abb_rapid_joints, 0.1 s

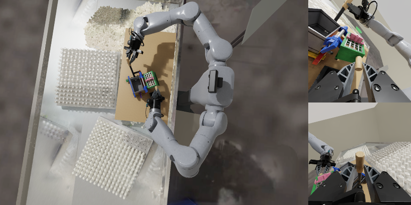R joints -2 -35 -16 -68 98 4 62, 534 -137 243, 26 95 -14, 90 -29 -32, 18. L joints -45 -48 77 -117 -130 0 -45, 328 21 190, 3 -93 -36, -64 -30 71, 18. Camera 334 175 1167, 1 -7 -100, -99 -10 0
T_ROB_R: MoveAbsJ [-1.8,-34.7,-16.3,-68.1,98.0,4.0,61.6], vmax, fine, tool0;
T_ROB_R: g_MoveTo 17.7;
T_ROB_L: MoveAbsJ [-45.1,-47.6,76.8,-116.7,-130.2,0.4,-44.9], vmax, fine, tool0;
T_ROB_L: g_MoveTo 17.5;

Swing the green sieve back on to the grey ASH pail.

T_ROB_R: g_MoveTo 0.0;
T_ROB_L: MoveAbsJ [-50.8,-47.1,76.9,-115.4,-132.3,5.9,-47.1], vmax, fine, tool0;
T_ROB_L: g_MoveTo 0.0;
